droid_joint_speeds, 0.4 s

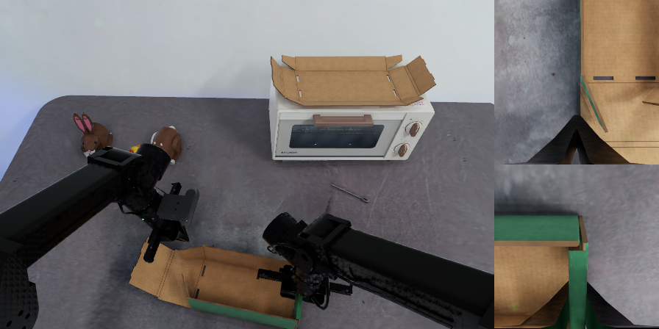R joints 41 96 61 -54 2 53, 218 -115 38, 0 1 -100, -20 -98 -1, 8. L joints -19 108 82 -59 25 83, 326 120 77, -9 -40 -91, -98 21 0, 0. Camera 3 -5 739, 62 -1 -79, -1 -100 1

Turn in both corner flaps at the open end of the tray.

[0.00, 0.00, 0.00, 0.00, 0.00, -0.01, 1.00, -0.06, -0.20, -0.28, 0.11, -0.01, -0.06, 1.00]
